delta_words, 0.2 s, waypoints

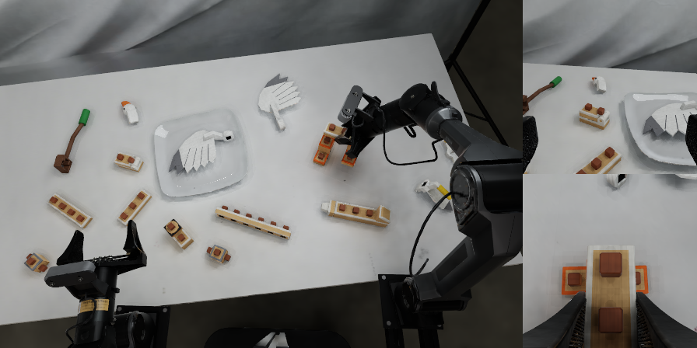R 158 744 425, -50 84 22, 45 3 89, 31. L -340 647 164, -14 16 98, 99 -4 15, 100. Camera 840, -5 92 40, 100 6 0

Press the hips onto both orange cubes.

R left 6 near 4 tipaway 2 tipleft 2 close 31 L right 0
